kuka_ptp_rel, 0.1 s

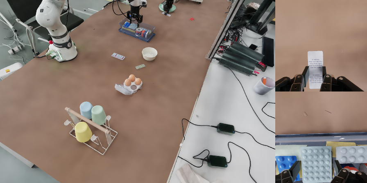R joints 30 34 34 -110 -26 136 -9, 287 21 64, -1 1 -100, 100 -4 -1, 74. L joints -11 15 -18 -125 7 138 -24, 488 266 117, -2 0 -100, -16 -99 0, 30. Camera 884 -1138 848, -24 54 -81, 89 46 4

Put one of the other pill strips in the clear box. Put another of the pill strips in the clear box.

R: PTP_REL {A1 -0.58, A2 -1.03, A3 0.39, A4 -0.32, A5 0.59, A6 -0.52, A7 -0.31}
R: GRIP(61.2)
L: PTP_REL {A1 -0.79, A2 0.15, A3 -0.17, A4 0.12, A5 0.06, A6 0.02, A7 -1.45}
L: GRIP(0.0)
